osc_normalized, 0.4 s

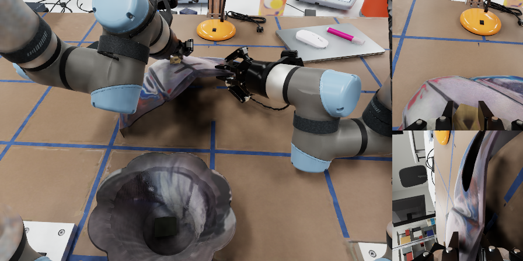R 507 -15 87, 67 66 -34, -33 -15 -93, 22. L 544 107 108, 72 -14 -68, -7 -99 13, 30. Camera -68 11 481, 68 5 -73, 6 -100 -1

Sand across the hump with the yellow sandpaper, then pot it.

[0.000, 0.000, 0.000, 0.000, 0.000, 0.000, 0.99, -0.045, 0.057, -0.011, -0.082, -0.067, -0.013, 0.98]
